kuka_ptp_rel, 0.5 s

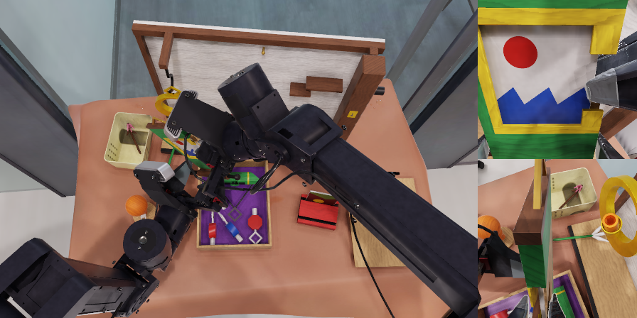R joints 38 112 99 -38 -18 -24, 385 53 213, 25 59 -76, 92 -38 1, 16. L joints -37 112 28 82 -11 -35, 377 57 151, 90 -43 -9, -31 -75 58, 72. Camera 126 -3 813, 37 0 -93, -3 -100 -1

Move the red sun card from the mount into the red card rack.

R: PTP_REL {A1 0.24, A2 0.08, A3 -0.16, A4 0.41, A5 0.52, A6 0.18}
R: GRIP(6.5)
L: GRIP(31.0)
